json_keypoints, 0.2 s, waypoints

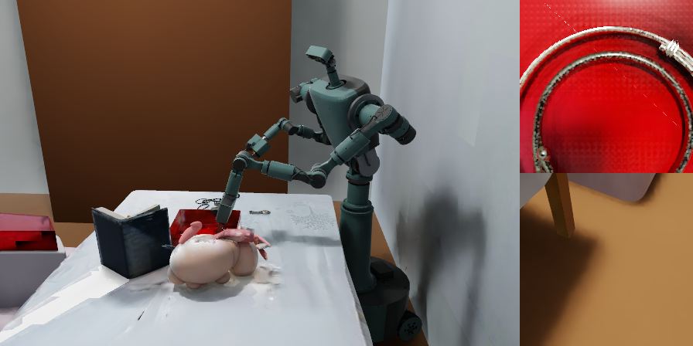R 321 -416 86, 78 0 -63, 1 -100 2, 86. L 613 184 23, 25 -14 -96, -47 -88 1, 63. Camera 1020 1740 837, -32 -88 -34, -94 34 0
{"right": {"points": [228.1, -415.8, 161.5, 320.6, -363.4, 84.7, 322.1, -469.2, 87.2]}, "left": {"points": [583.3, 200.8, 137.4, 594.1, 147.0, 22.9, 632.8, 220.1, 22.1]}}

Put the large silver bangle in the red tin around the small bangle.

{"right": {"points": [229.1, -417.9, 161.8, 321.7, -365.3, 85.2, 323.2, -471.2, 87.6]}, "left": {"points": [583.3, 200.8, 137.3, 602.2, 162.4, 22.7, 624.7, 204.8, 22.2]}}
